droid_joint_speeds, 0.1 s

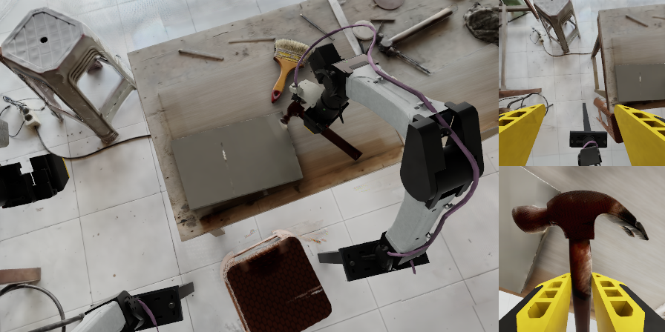R joints 11 114 83 -56 -4 -24, 372 -231 51, 4 8 -100, 56 -82 -4, 25. L joints 14 77 99 -84 6 11, 272 359 318, 47 0 -88, 2 -100 1, 94. Camera 62 22 817, 28 -6 -96, -21 -98 0

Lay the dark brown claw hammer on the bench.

[-0.62, 0.14, 0.17, 0.03, 0.00, -0.02, 0.87, 0.00, 0.00, 0.00, 0.00, 0.00, 0.00, 0.00]
